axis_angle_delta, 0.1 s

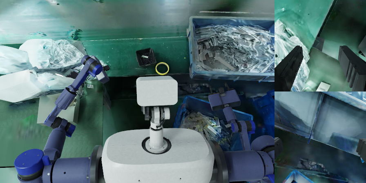R 437 -435 95, 93 -1 -37, 10 -95 29, 82. L 555 253 84, 18 -15 -97, -89 -45 -10, 38. Camera 14 59 1218, 35 -1 -94, -4 -100 -1

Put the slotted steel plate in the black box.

right rotation: -0.06 0.97 -0.22 0.1
left position: -2.4 5.6 -0.3; rotation: 0.36 0.27 -0.89 9.5; gripper: 3.1
